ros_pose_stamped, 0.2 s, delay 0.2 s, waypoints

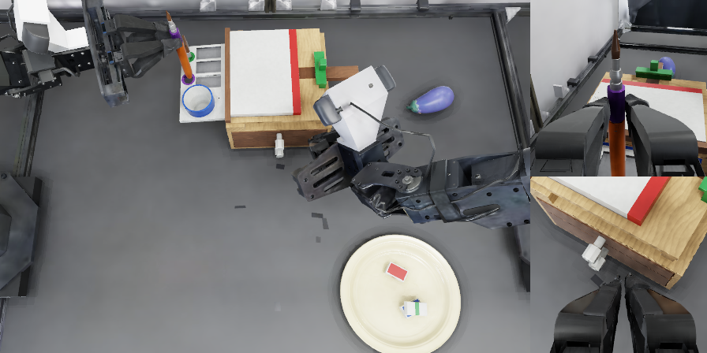R 112 -59 119, 59 40 -71, 52 -86 -5, 3. L 234 137 194, 28 -96 -4, -96 -28 -2, 11. Camera -116 8 679, 30 1 -95, -1 -100 -1
right_pose: {position: {x: 0.1125, y: -0.0591, z: 0.1185}, orientation: {x: -0.892, y: -0.238, z: -0.362, w: 0.125}}
right_gripper: {position: 0.0027}
left_pose: {position: {x: 0.2339, y: 0.1371, z: 0.1945}, orientation: {x: 0.573, y: -0.438, z: 0.556, w: 0.412}}
left_gripper: {position: 0.0109}

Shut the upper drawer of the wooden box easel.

right_pose: {position: {x: 0.1450, y: -0.0708, z: 0.1309}, orientation: {x: -0.854, y: -0.347, z: -0.313, w: 0.231}}
right_gripper: {position: 0.0103}
left_pose: {position: {x: 0.2337, y: 0.1375, z: 0.1933}, orientation: {x: 0.575, y: -0.440, z: 0.555, w: 0.410}}
left_gripper: {position: 0.0003}
